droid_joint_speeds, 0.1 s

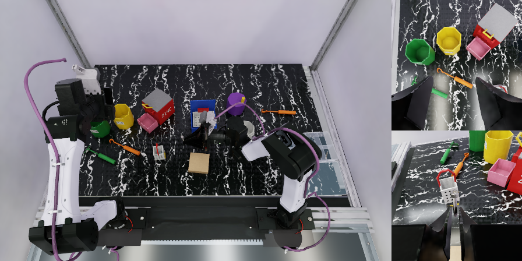R joints 36 108 40 66 -49 5, 266 57 123, 7 100 -3, 99 -8 -9, 5. L joints 6 62 75 -49 4 3, 299 326 289, 81 0 -58, 0 -100 0, 61. Camera -176 11 952, 51 1 -86, 0 -100 -1

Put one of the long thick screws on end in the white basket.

[0.20, 0.50, 0.38, 0.30, -0.07, 0.06, 1.00, 0.00, 0.00, 0.00, 0.00, 0.00, 0.00, 0.28]
